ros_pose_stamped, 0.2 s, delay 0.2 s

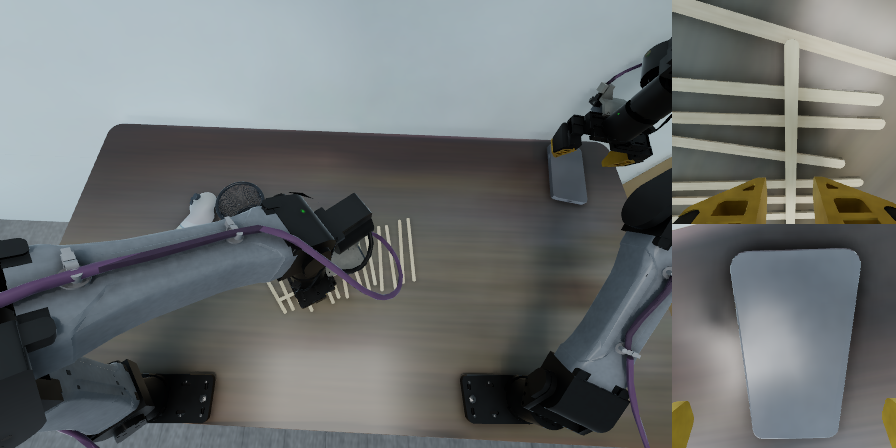R 454 -517 63, 2 -1 -100, -23 -97 0, 92. L 190 52 32, -1 0 -100, -90 -44 0, 19. Camera 75 11 573, 39 -1 -92, 0 -100 1
right_pose: {position: {x: 0.4543, y: -0.5173, z: 0.0625}, orientation: {x: 0.993, y: -0.113, z: 0.013, w: 0.004}}
right_gripper: {position: 0.0925}
left_pose: {position: {x: 0.1898, y: 0.0517, z: 0.0316}, orientation: {x: 0.849, y: -0.528, z: -0.003, w: 0.000}}
left_gripper: {position: 0.0190}

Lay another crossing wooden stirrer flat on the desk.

right_pose: {position: {x: 0.4502, y: -0.5200, z: 0.0337}, orientation: {x: 0.994, y: -0.110, z: -0.009, w: 0.000}}
right_gripper: {position: 0.0930}
left_pose: {position: {x: 0.1900, y: 0.0518, z: 0.0316}, orientation: {x: 0.849, y: -0.528, z: -0.003, w: 0.000}}
left_gripper: {position: 0.0193}
